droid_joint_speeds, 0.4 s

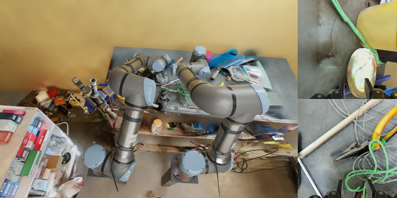R joints -81 -110 -101 -59 90 100, 594 -291 98, 0 0 -100, -100 2 0, 39. L joints -106 -136 -73 -95 128 132, 596 105 44, -25 71 -66, -23 62 75, 35. Camera -167 -18 1088, 51 1 -86, 6 -100 2

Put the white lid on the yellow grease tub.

[0.00, 0.00, 0.00, 0.00, 0.00, 0.00, 0.55, 0.01, 0.01, -0.04, 0.04, 0.01, 0.01, 0.62]
